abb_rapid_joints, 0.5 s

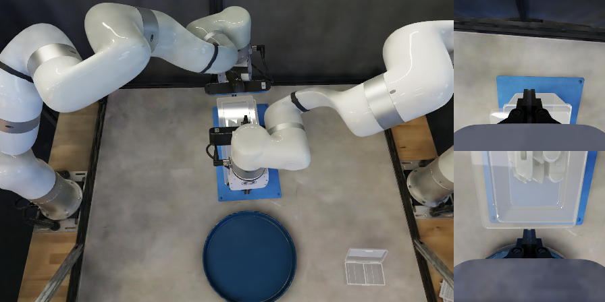R joints 0 22 2 72 -4 49 93, -14 4 93, 1 -1 -100, 6 -100 1, 0. L joints 29 31 1 85 -2 52 121, 306 25 94, 0 0 -100, 6 -100 0, 0. Camera -323 60 978, 43 -1 -90, -3 -100 -1
T_ROB_R: MoveAbsJ [0.4,22.1,1.9,72.1,-3.7,49.4,92.6], vmax, fine, tool0;
T_ROB_R: g_MoveTo 0.0;
T_ROB_L: MoveAbsJ [29.2,31.1,1.3,85.5,-2.3,52.2,120.5], vmax, fine, tool0;
T_ROB_L: g_MoveTo 0.0;

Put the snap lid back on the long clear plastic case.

T_ROB_R: MoveAbsJ [0.3,21.1,1.8,70.6,-3.7,48.8,92.6], vmax, fine, tool0;
T_ROB_L: MoveAbsJ [28.9,32.1,1.1,87.1,-2.2,52.8,120.3], vmax, fine, tool0;
